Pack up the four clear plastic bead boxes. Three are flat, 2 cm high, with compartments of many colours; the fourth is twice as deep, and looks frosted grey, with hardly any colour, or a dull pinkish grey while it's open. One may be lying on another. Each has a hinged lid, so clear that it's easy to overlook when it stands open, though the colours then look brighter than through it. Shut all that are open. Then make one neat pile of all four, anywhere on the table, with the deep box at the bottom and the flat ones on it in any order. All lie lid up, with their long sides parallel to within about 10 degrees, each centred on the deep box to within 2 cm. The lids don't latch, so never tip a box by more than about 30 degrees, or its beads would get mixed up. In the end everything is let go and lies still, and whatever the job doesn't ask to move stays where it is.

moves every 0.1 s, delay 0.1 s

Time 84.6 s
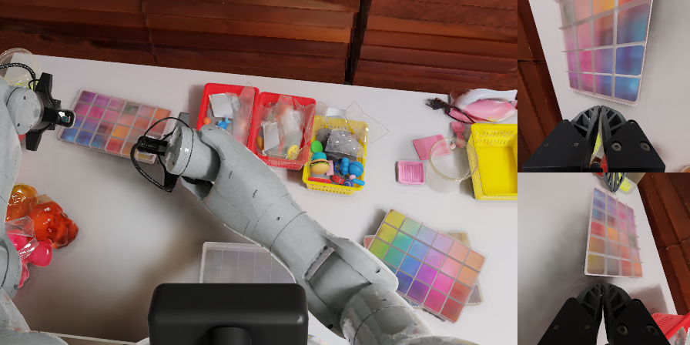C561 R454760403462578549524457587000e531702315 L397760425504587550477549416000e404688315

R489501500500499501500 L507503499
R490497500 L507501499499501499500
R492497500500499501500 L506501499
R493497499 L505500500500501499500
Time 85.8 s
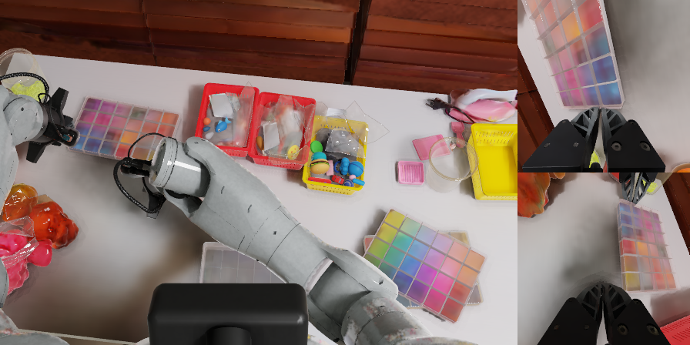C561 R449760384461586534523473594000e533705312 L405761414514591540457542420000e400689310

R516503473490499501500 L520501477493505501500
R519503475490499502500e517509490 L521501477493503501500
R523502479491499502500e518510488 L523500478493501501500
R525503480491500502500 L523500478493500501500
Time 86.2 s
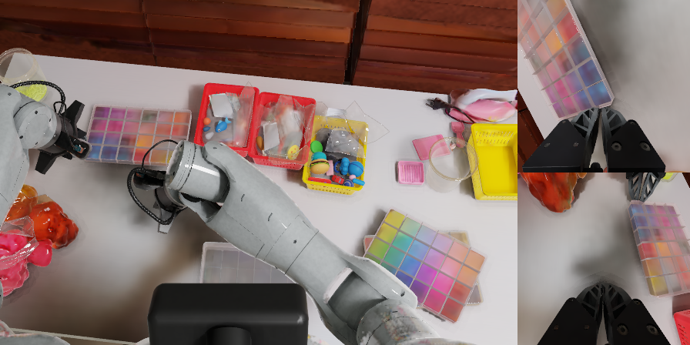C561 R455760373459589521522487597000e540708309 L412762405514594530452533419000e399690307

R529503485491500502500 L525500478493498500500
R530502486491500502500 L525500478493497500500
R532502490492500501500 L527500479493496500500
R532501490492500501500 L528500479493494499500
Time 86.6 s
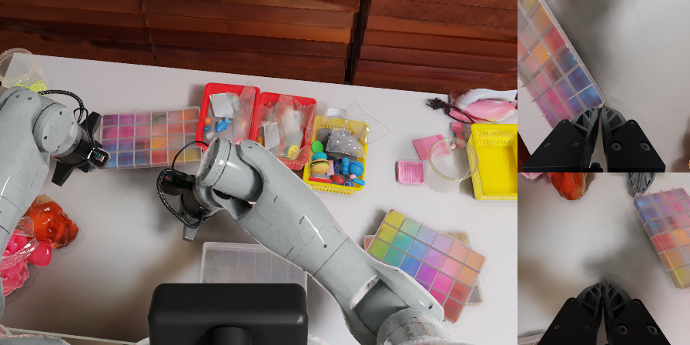C561 R466761367456589510522500598000e549709307 L421762396512597520455523414000e399692305

R532501493493500501500e519502493 L529500479494494499500e499500499
R532501494493499501500e518501493 L528500480494493499500e497497500
R526502495494500502500 L521499483495494500500
R523502498496500501500 L517499487496495499500
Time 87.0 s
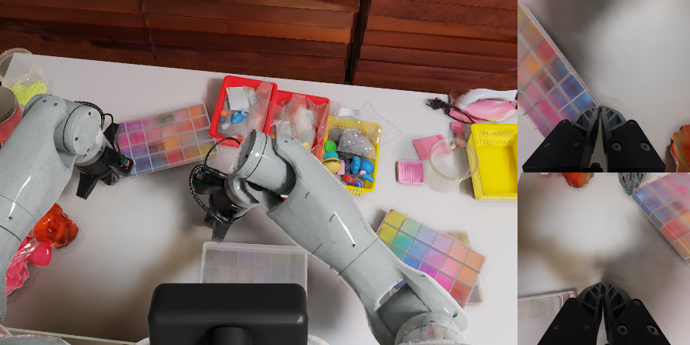C561 R478761364454589500521511597000e557709305 L431762388511599513465516408000e399693305

R515503497497500500500 L507500493498497500500
R511504498498501499500 L499501498499499502500e494491503
R509503497 L493500501e492488504
R511502495 L490499502
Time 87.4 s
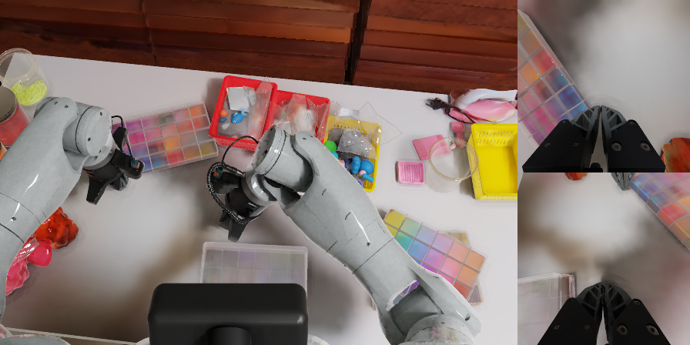C561 R484761364454589498522514597000e561709304 L434762386510599511468513406000e399692305

R509501501502502500516 L494500504499502493500
R506501507504504501516 L499500506499503485500
R505502510506505502536 L497499510499503481500
R506502511506505502525 L498500509498504480500e500493508
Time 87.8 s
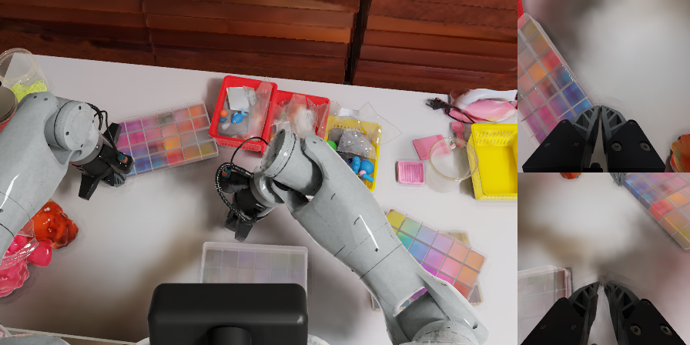C561 R487761366453588503525510596019e563710301 L433762388524597509466517407000e398690306

R507502511506506502538e503505488 L499500510498503480500e505492514
R507501512506506502525 L497500511498504481500
R505502508505504501514 L498501509499503484500
R503502505503503501500 L498500508499501488500
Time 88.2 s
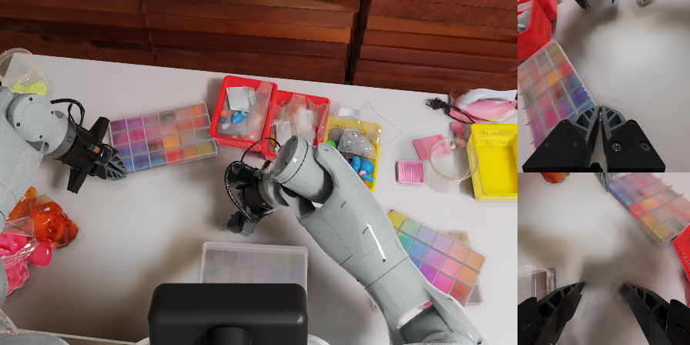C561 R490761371452586515533502594061e564712297 L434762391551586503465524409000e401688311

R501501502 L499499504499500494500
L499499502
R498500499
R498501499
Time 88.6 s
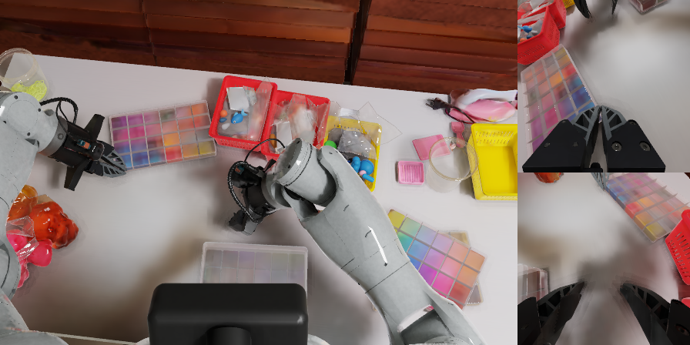C561 R491762372452586518535500594062e564712296 L434762392557582502467526409000e404688315

R498501499
R499501499
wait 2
L499488499
L497477498
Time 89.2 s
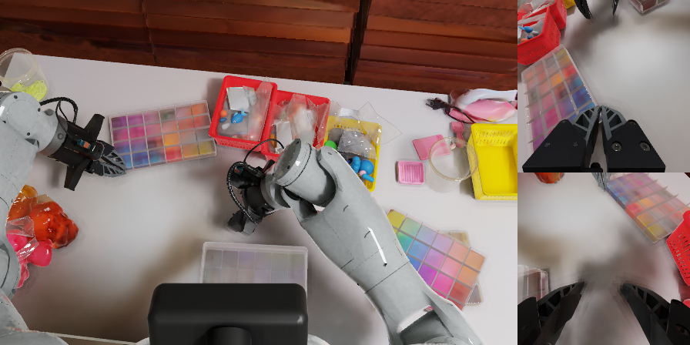C561 R490762372452586518535500594062e563712296 L434761392557582502467525409000e404687314

L498477503500494500520
L501484507499488499520
L505492514498480498534
L506495520497474497522e490499490
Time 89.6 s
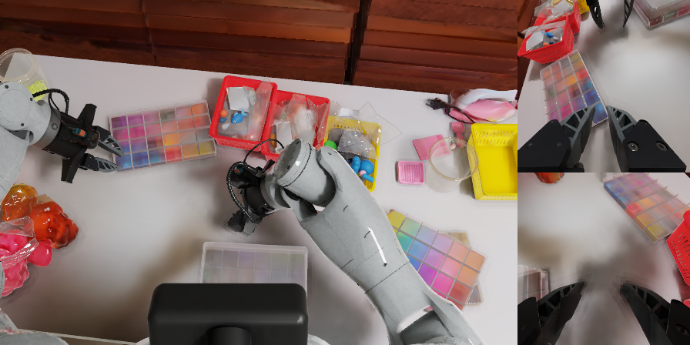C561 R490762372452586517535500594062e563712296 L434753395557581509480524405023e399687311

L508497522496471497531e492501490
L506498522496469498521
L509497523497468497531
L508496522496468497522
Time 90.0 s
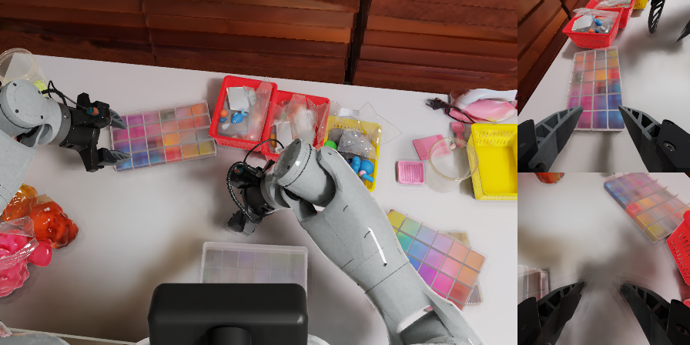C561 R490762372452586517535500594062e563712296 L436752405552580529525519405062e398688307

L511496523496468496512
L513496524497469496500
L512497524498469496500
L512497525498468496500
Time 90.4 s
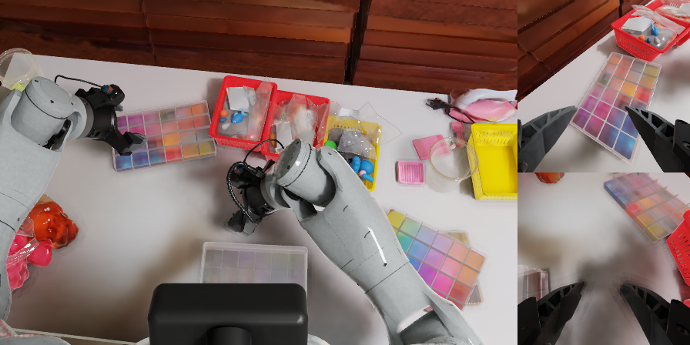C561 R490762372452586517535500594062e563712296 L439751415537580547567512427078e403694306

L512498525497467496500
L513498525497468495500
L512500525498468495500
L511503524498467495500
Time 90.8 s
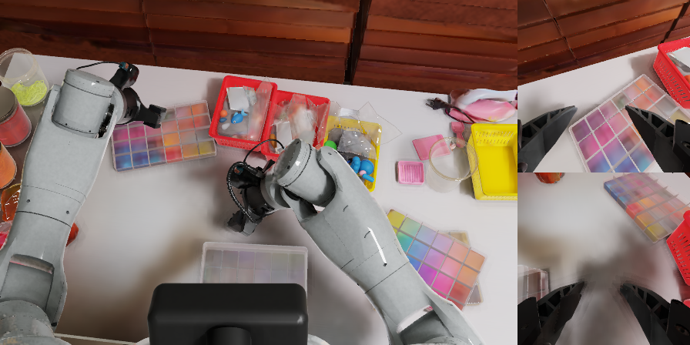C561 R490762372452586517535500594062e563712296 L443750425517581557593505464078e419702311

L504508524496464499500e540492526
L510513522496463497500e558492528
L510513517496470497500e552490524
L510511510497480497500e536488518
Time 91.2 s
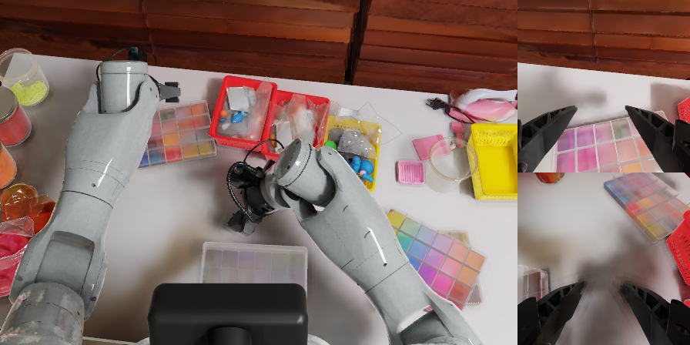C561 R490762372452586517535500594062e563712296 L445753434495582557600502507078e432700318

L501504505499491499500
hold
hold
hold
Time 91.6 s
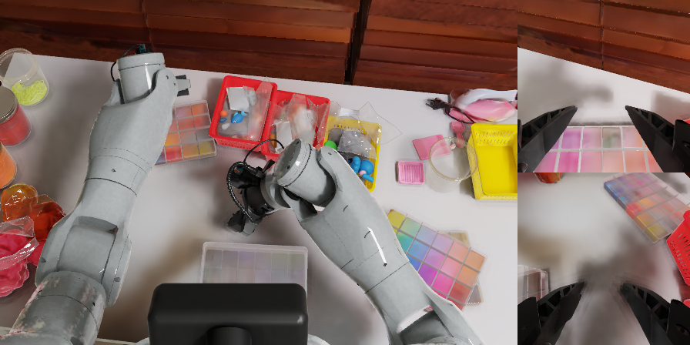C561 R490762372452586517535500594062e563712296 L446755436489583555598500519078e440697322

L499509500
L499519500
L499520496
L499515494
L501508490
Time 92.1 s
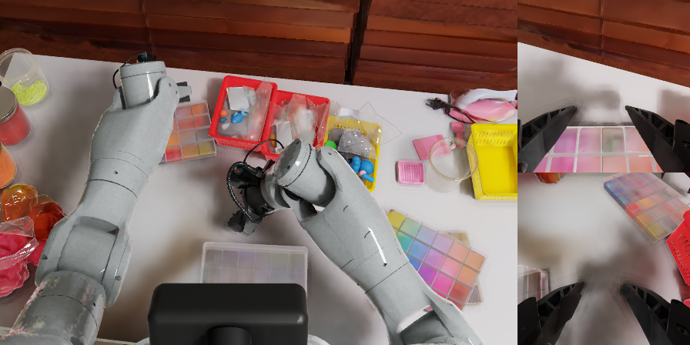C561 R490762372452586517535500594062e563712296 L446760435490583555598499519078e440698321

L501504485500502500500
Re494504495 L502501482501504500500
Re493504495 L500501480501504501500
L501503479500504501500e482514480
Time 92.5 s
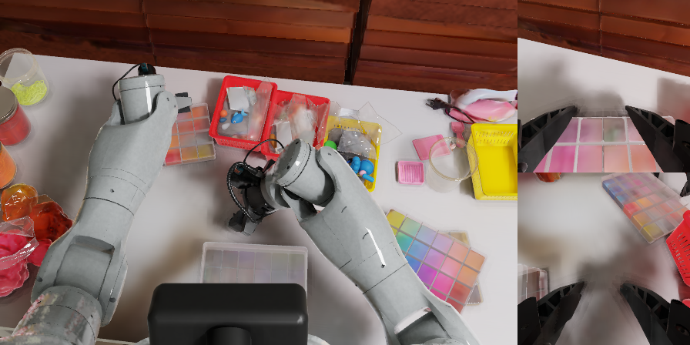C561 R490762372452586518534500594062e562713295 L447761430491582556599500516078e437703316

L502503478500505500500e480512481
R502500500 L501503478501505501500
L503504478500505501500
L504504477500505501500
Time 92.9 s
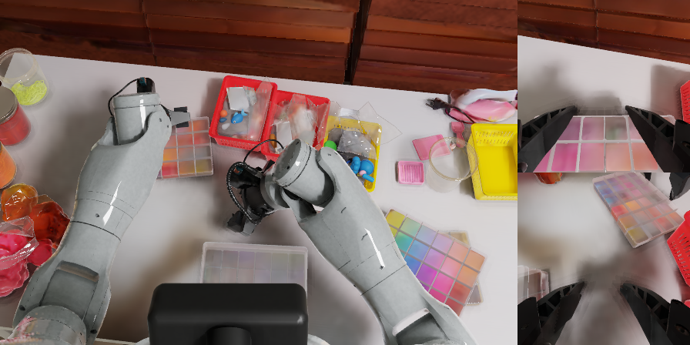C561 R490762372452586517535500594062e562713295 L447761422495581558599499510078e431708308

Re492504495 L504504477500505500500
Re491504495 L504504477500505500500e479504483
R497499499 L504504478500504500500e477501485
L503504480500504502500
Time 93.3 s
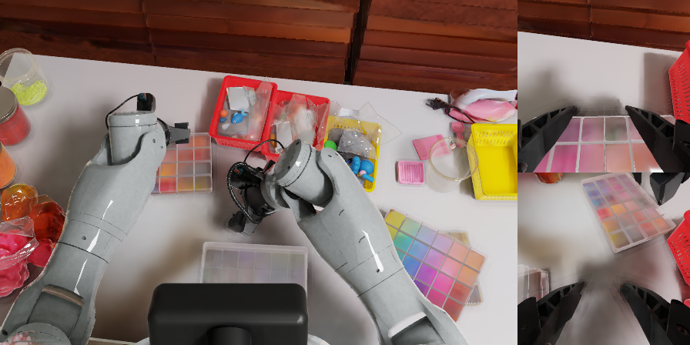C561 R490762372452586517535501594062e560714294 L449761414499581559600499504078e425711301

L505504480500504501500
L504504483499504500500
L503504486499503500500e484496494
L501498494498507502500e477488505
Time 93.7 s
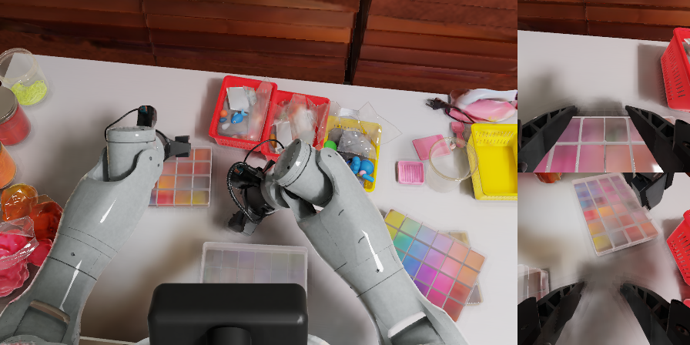C561 R490762372452586517535500594062e560714294 L450761408501580559600499500078e420711297

Re494503496 L499492500497513504500
Re494503496 L498485505497516504500
L496481507497517505500
L493482505497519505500e468463522
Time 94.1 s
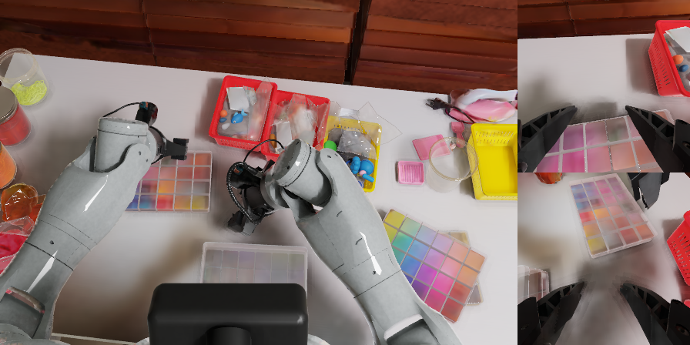C561 R490762372452586517535501594062e558715293 L450758408509583555598502481078e410704301

L490485502496519505500e465456521
L479489494495523508500
L475491487495528509500
R500494501504497499475 L469494483494529510500
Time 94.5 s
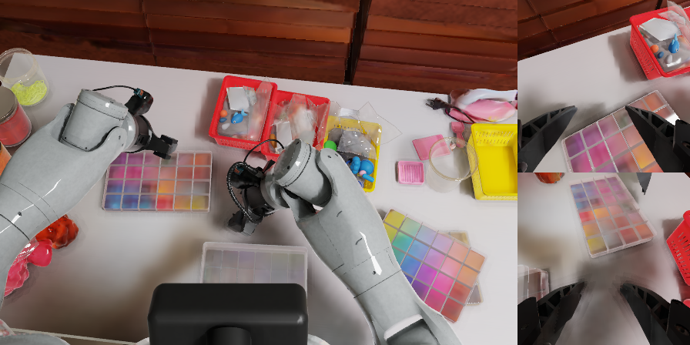C561 R490762372452586518535500594062e559715293 L447752406519587544587506450078e398687308

R500488502507494499475 L470495482493530509500
R501487505509491498465 L471497482493530509500
R501490508510491498478 L469500482493530510500
R500492514511491498482 L471503481493530510500
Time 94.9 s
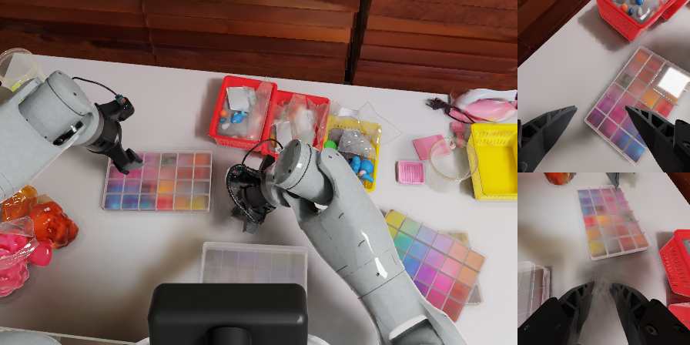C561 R490758373451585522526490596024e560714293 L436751399525593526555508417078e390670311

R500495518511491497492 L471505481493529510500
R501497520510491497492 L474506481493527509500
R501498519510491497495 L478506482493526509500
R501498518510492498491 L483505487495520507500
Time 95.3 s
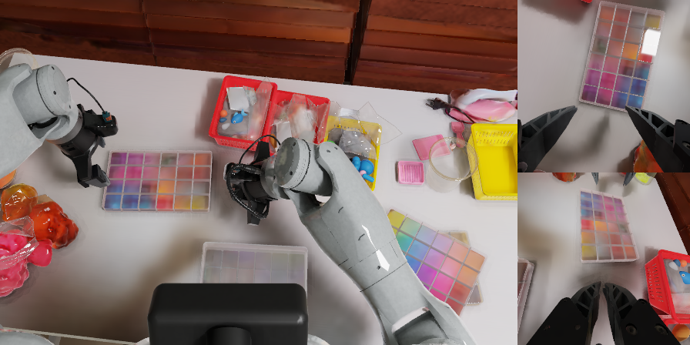C561 R489755380450582528512475596007e561713296 L426753390519598507516504401078e390664314

R501498515509493498494 L488504491497514505500
R502499509504496498500 L494502495498507502500
R502500503 L499501498
hold
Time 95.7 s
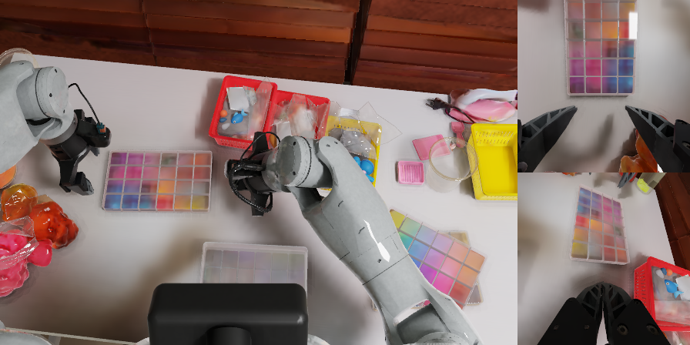C561 R489755385449580531504466594000e562712298 L421754387514599500499500400078e391662316

hold
hold
L503512501500501499500
L505523502500500497500
L506524500500500496500
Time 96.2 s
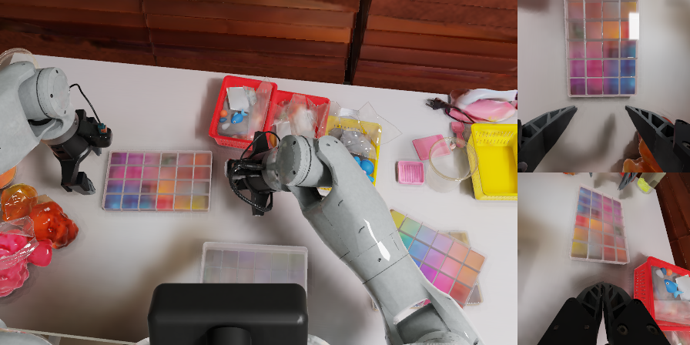C561 R489755385450581531504466594000e562712298 L422756388516599500498500400078e392663316

L505517500500499496500
R503507501 L507510501500500494500
R505513501 L507506500499500493500
R504517500 L507503500500500492500
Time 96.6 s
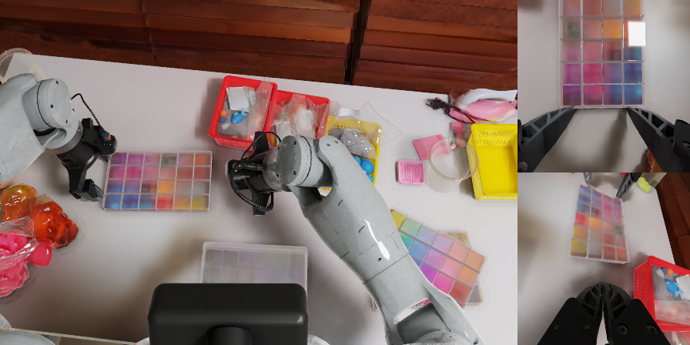C561 R490756385450581531503466594000e562712298 L425762388523597500498500400078e394667317

R502517499 L508501500500500491500
R498514499 L508501499500500491500
R495510499 L506501499500500492500
R493505499 L508501499499500492500
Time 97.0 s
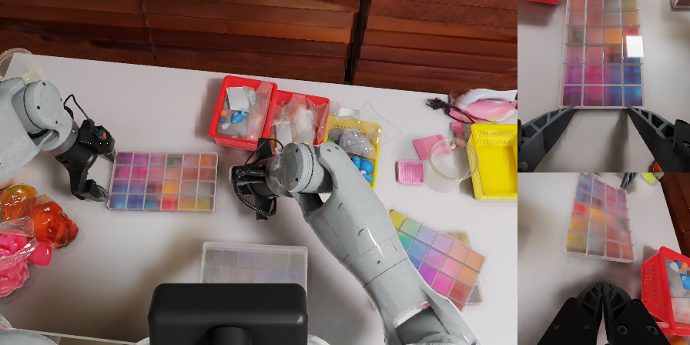C561 R491762385450581531504466594000e562712297 L429762388535594500498501400078e394669317

R493503499 L508501499499500491500
R495501499 L510501499500501491500
R497500499 L509502499500501492500
R497500499 L511501499500501494500
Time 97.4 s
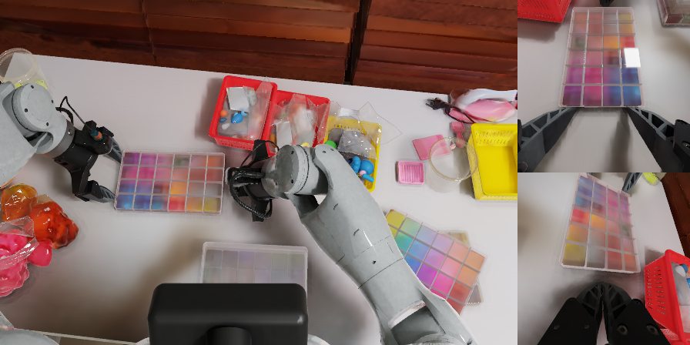C561 R489763385450581531503466594000e560712297 L432762388546589499496500400078e395671317

R495500500 L511501499499501495500
R493499499 L510500499500501496500
R492499498500499501500 L507500500
R492498498 L506499500500501498500
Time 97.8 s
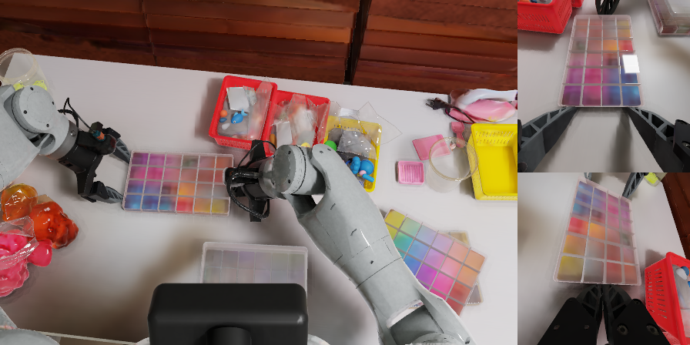C561 R488763385450581531503466594000e560713297 L436763388551586498495500400078e397673318

R492497498501499502500 L506498500
R492497498 L505499500
R493497498 L506499499
R493497498 L506499499
